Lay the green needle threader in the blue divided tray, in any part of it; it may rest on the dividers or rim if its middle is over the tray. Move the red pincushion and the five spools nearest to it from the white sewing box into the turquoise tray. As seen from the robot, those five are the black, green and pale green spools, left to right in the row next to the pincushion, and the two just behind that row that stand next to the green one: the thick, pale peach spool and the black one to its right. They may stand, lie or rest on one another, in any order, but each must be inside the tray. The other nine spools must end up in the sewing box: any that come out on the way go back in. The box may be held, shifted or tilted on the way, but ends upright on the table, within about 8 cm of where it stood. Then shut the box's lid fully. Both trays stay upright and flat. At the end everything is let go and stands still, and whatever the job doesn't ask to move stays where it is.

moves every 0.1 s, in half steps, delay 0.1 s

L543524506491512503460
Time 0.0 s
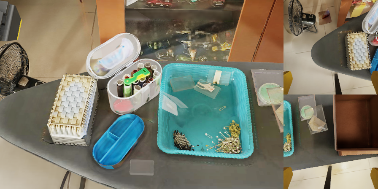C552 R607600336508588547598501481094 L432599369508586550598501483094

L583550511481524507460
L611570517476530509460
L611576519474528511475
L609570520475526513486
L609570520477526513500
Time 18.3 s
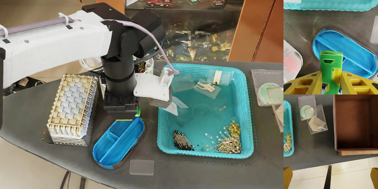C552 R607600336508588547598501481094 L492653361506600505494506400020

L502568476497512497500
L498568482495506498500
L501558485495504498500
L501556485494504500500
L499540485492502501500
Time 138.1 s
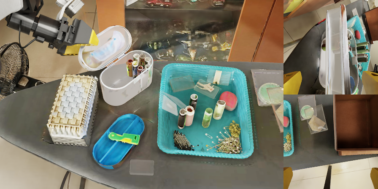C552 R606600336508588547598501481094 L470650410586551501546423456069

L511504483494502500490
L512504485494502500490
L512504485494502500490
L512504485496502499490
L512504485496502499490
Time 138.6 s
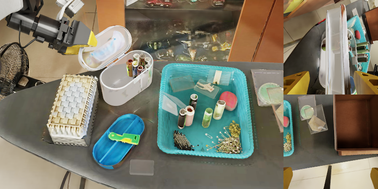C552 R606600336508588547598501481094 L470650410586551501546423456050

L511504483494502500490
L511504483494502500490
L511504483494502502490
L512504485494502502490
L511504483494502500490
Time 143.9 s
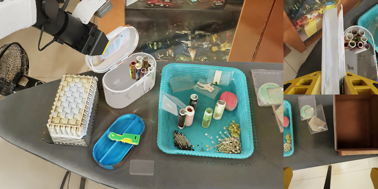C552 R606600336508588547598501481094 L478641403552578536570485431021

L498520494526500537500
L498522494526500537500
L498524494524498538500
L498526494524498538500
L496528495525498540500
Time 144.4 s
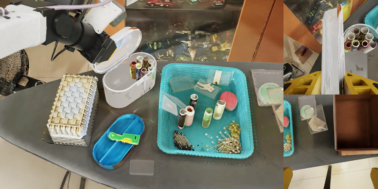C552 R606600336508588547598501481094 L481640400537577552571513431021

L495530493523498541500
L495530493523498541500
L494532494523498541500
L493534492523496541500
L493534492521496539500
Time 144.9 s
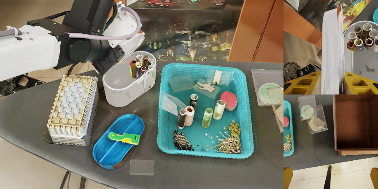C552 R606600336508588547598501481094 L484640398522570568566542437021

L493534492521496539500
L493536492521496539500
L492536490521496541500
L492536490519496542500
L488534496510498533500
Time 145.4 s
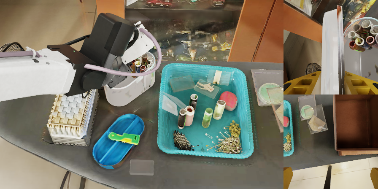C552 R606600336508588547598501481094 L486641395509557582556565448021

L482532504503496525500
L486530507498498518500
L490530508497498514500
L492530507496500512500
L492530507495500510500
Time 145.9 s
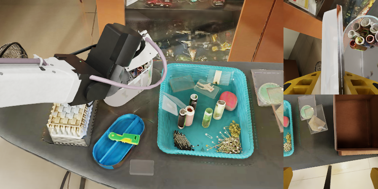C552 R606600336508588547598501481094 L486641394503553585551572453021

L494530506495500510500
L494530506495500510500
L494530506495500508500
L494528506495500508500
L494530506495502508500
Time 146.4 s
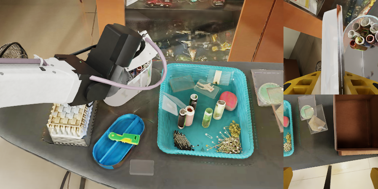C552 R606600336508588547598501481094 L485641394502553585551572453021

L494528506495502508500
L496530506493502509500
L498528505493502509500
L498528505495502508500
L498528505495502508500
L496528506493502509500
L496528506493502509500
L496528506493502509500
L498528505495502508500
L498528505495502508500
L498528505493502509500
L496528506493502509500
L496528506495502508500
L496528506495502508500
L498528505493502509500
L498528505493502509500
L496528506495502508500
L496528506495502508500
L497530503495502510500
L499530503498502513500
L497530503498500513500
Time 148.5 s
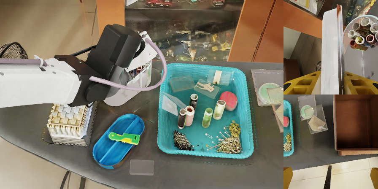C552 R606600336508588547598501481094 L485641394502552585550573454021

L498530505496500512500
L496528506495500510500
L496528506495500510500
L496530506495500510500
L496528506495502510500
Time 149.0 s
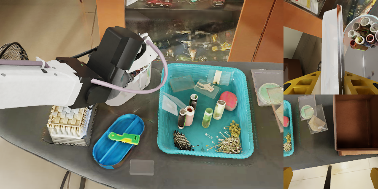C552 R606600336508588547598501481094 L485641394501551586549574455021

L496528506495502508500
L496530506495502508500
L498528505495502508500
L498528505495502508500
L498528505495502508500
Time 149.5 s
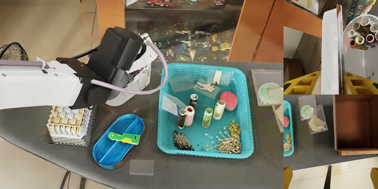C552 R606600336508588547598501481094 L485641394501551586549575455021

L498528505495502508500
L498528505495502508500
L498528505495502508500
L498528505494502506500
L501526502493502505500
L504524499492504503500
L504522499491504503500
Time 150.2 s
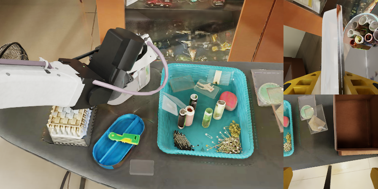C552 R606600336508588547598501481094 L485642395498550587548577457021

L503522497491504503500
L504522499492504503500
L504520499492504503500
L504522499492504503500
L504522499492504503500
L504522499492504503500
L504522499491504503500
L505524496494504506500
L507522495498504507500
L507524495496504508500
L504522494496504506500
L505522492494504502500
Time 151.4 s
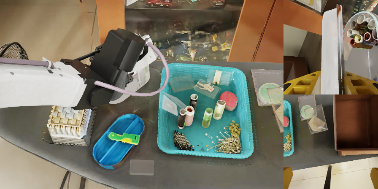C552 R606600336508588547598501481094 L484642396496548587546578459021

L505522492494506502500
L505520492494506502500
L505520492492506503500
L505520492492504503500
L505520492492504503500
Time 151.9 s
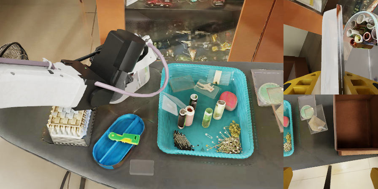C552 R606600336508588547598501481094 L484642396496548588546579459021

L505520492494504500500
L508518493494506500500
L505520492492504503500
L505520492492504503500
L505520492494506500500
L508518493494506500500
L505520492492504503500
L505520492492504501500
L505520492494504500500
L508518493494504500500
L505520492492504503500
L505520492492504501500
L506518494494506500500
L508518493494506500500
L505520492492504501500
L505520492492504501500
L505518492494504500500
L506518494494504500514
L508518493494504500513
L506514494496504499508
L510490498502504495500
L511482500504502494500
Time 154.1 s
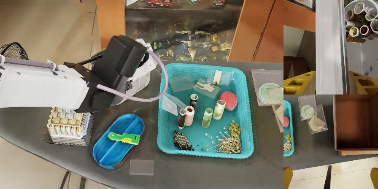C552 R606600336508588547598501481094 L484648394496552585542578454034

L511480502504502492500
L512474504491500486521
L514470503477496478521
L522460507471492466511
L525460510470490458500
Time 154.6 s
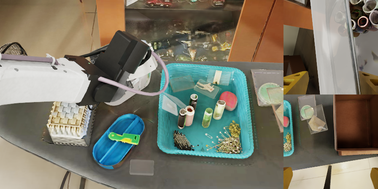C552 R606600336508588547598501481094 L483649392494562578540573445054

L530450519472486453500
L533448522472486453500
L533448520472484453500
L533448520470484453500
L532450518470484453500
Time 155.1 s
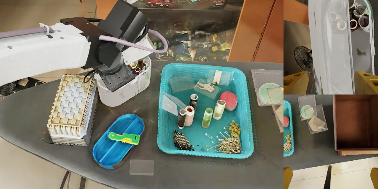C552 R606600336508588547598501481094 L484647391499582557554549431054

L533450520470484453500
L531450516469484456500
L531450516469484456500
L531454516483488464500
L528458518496492472500
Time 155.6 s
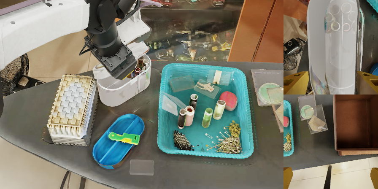C552 R606600336508588547598501481094 L485644392508594534566520428054

L523462515503494480500
L516462515505494483500
L512464517506494487500
L511464517506494487500
L509464518507494489500
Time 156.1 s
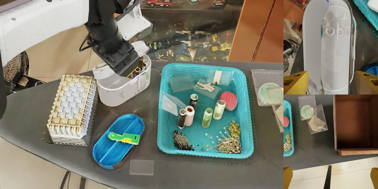C552 R606600336508588547598501481094 L487644392514594531568514428054

L509464518507494489500
L507464519507494489500
L507464519509494488500
L507464519509494488500
L509464518509494488500
L509464518509494488500
L508464516509494488500
L508464516509494488500
L508464516507494489500
L508464516507494489500
L509464518509494488500
L509464518509494488500
L507464519509494488500
L509464518509494488500
L509464518509494488500
L507464519509494488500
L507464519509494488500
L509464518509494488500
L509464518509494488500
L509464518509494488500
L509464518509494488500
L509464518509494488500
L508466516507496491500
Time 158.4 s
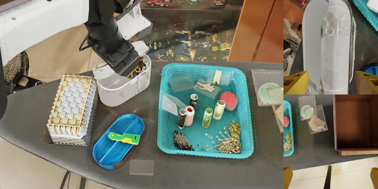C552 R606600336508588547598501481094 L488643392514594531569513429054

L504472511506496494500
L502482506505498496500
L501488502
L501488502
L503490497503502497500
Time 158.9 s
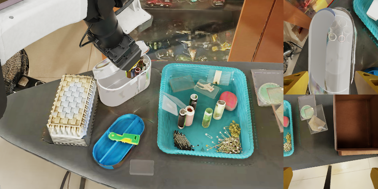C552 R606600336508588547598501481094 L488641394516593533570512430054

L505494492
L505498485502506499500
L504502477500508500500
L506504470498508501500
L506502470500508500500
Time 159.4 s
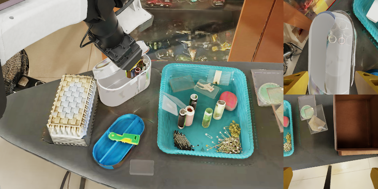C552 R606600336508588547598501481094 L489641394517593534570512430054

L510502469500510500500
L512504468500510500500
L513506470500508500500
L513508472501508502500
L511508473501506502500
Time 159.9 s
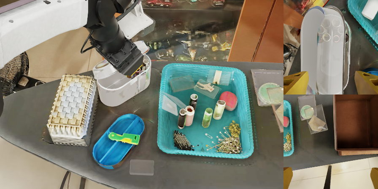C552 R606600336508588547598501481094 L490643391519593533569512428054

L509508473
L508508474
L508508474
L509512471
L509514471
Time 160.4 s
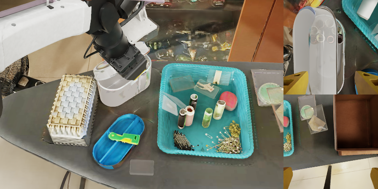C552 R606600336508588547598501481094 L492644390519592534568512428054

L509516471
L507516472
L505518473
L506518475
L504518475
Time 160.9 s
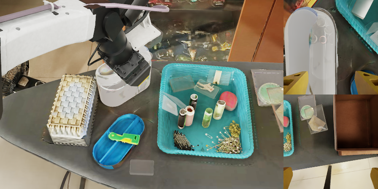C552 R606600336508588547598501481094 L494647388520592533568512427054

L504518475
L502520476
L502520476
L501520478
L499522479
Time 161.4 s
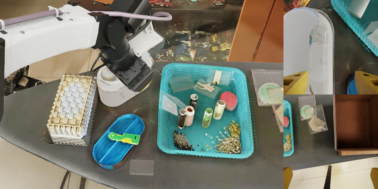C552 R606600336508588547598501481094 L496650386520592533568511427054

L498524482
L495526481
L493532479496502506500
L492538477496502506500
L492544477494502506500
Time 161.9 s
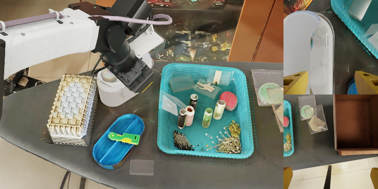C552 R606600336508588547598501481094 L496650387522591536568512428054

L491550476493502509500
L490556474491502510500
L500500500500500500500
L500500500500500500500
hold
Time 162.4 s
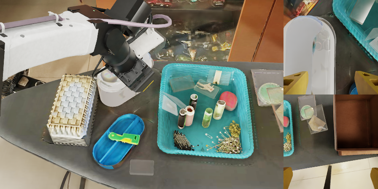C552 R606600336508588547598501481094 L497650388523589539568514428054

L503502497
L503466497
L503430497
L495406493
L484402486502502495500
L448422461497502492500
L421432448496504489500
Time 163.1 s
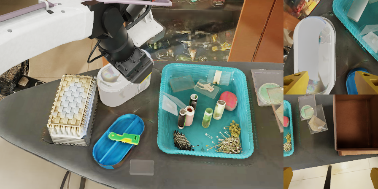C552 R606600336508588547598501481094 L494640385521591535568512428054

L401446432494506489500
L395468417487510494500
L399482415485512495500
L402484416485512493500
L440492441490514495500
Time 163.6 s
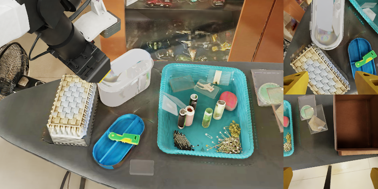C552 R606600336508588547598501481094 L473629373526592530571503430054

L477498466497514497500
L501510480497514499500
L500516481496510501500
L496514484496506501500
L496512484496506501500
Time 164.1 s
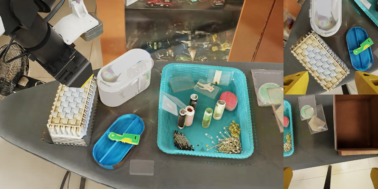C552 R606600336508588547598501481094 L468626369529592528569500427054

L497510486496506501500
L497510486496506501500
L495510487496506501500
L495510487496504501500
L495510487
L495512487
L495510487
L495510487
L495512487497504503500
L495510487
L495512487
L495510487
L495510487
L495512487
L495510487
L495512487
L495510487
L495510487
L495510487
L495512487
L495510487
L495510487
L496508489
L496508489
L496508489
L496508489
L496508489
L497506491
L498502494
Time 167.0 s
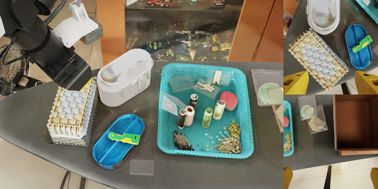C552 R606600336508588547598501481094 L468628368529592526568499426054

hold
hold
hold
hold
hold
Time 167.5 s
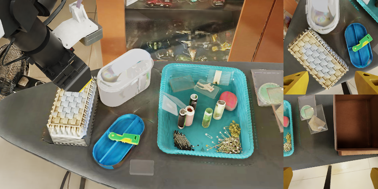C552 R606600336508588547598501481094 L468628367529592525567499426054

done
